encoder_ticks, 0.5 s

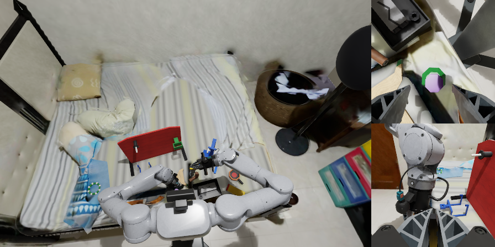R joints -26 -14 0 -111 58 -8 48, 309 -72 387, 0 93 -36, 100 0 0, 3. L joints 50 -45 -15 -111 14 29 -68, 246 49 173, -14 -28 -95, -87 49 -1, 48. Camera -106 -20 1524, 55 -4 -84, -10 -99 -2
1753,1893,2043,783,2710,1961,2594,3,2621,1530,1881,788,2206,2381,1271,48

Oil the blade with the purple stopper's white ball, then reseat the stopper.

1753,1893,2043,783,2710,1961,2594,0,2647,1523,1890,839,2211,2346,1307,50
